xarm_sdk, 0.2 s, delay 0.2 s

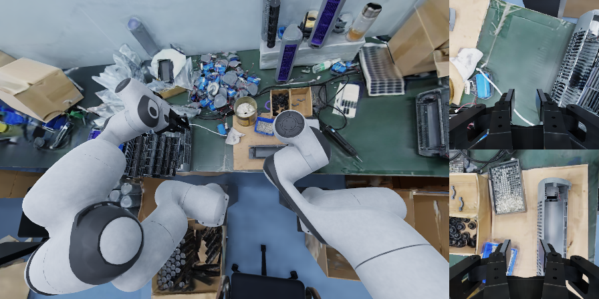R 277 -116 217, 22 -19 -96, -98 -2 -22, 34. L 317 366 212, -12 -25 -96, -36 91 -19, 26. Camera 47 31 939, 22 18 -96, 4 -98 -17
right.set_servo_cartesian([277.0, -115.8, 217.0, -167.3, -11.2, -91.4])
right.set_gripper_position(341)
left.set_servo_cartesian([317.4, 366.4, 212.1, -168.8, -11.3, -160.9])
left.set_gripper_position(261)

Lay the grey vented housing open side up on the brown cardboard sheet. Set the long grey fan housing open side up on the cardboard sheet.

right.set_servo_cartesian([260.8, -71.8, 178.2, -163.8, -13.3, -93.2])
right.set_gripper_position(339)
left.set_servo_cartesian([324.2, 405.2, 175.9, -165.2, -11.3, -183.2])
left.set_gripper_position(259)
